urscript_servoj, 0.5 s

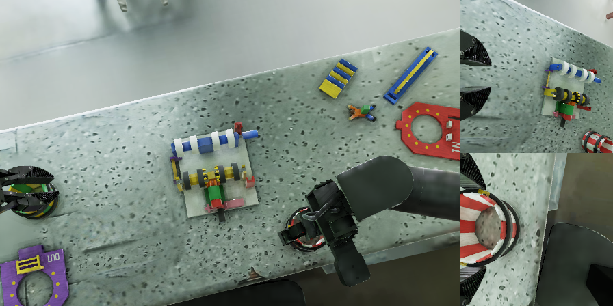R joints -86 -69 106 -132 31 -34 70, 254 -211 61, 1 0 -100, -21 98 0, 95. L joints -101 90 -97 -119 43 34 -61, 401 301 212, 14 -56 -82, -97 -25 0, 26. Camera 148 -13 1018, 31 -5 -95, -17 -99 0
servoj([-1.4931, -1.2076, 1.8519, -2.3050, 0.5462, -0.5995, 1.2224]) # right
rq_move(25) # right
servoj([-1.7620, 1.5675, -1.6937, -2.0693, 0.7561, 0.5886, -1.0652]) # left
rq_move(191) # left

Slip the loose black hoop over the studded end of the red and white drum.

servoj([-1.4725, -1.1934, 1.8624, -2.2897, 0.5788, -0.5877, 1.2038]) # right
rq_move(125) # right
rq_move(189) # left
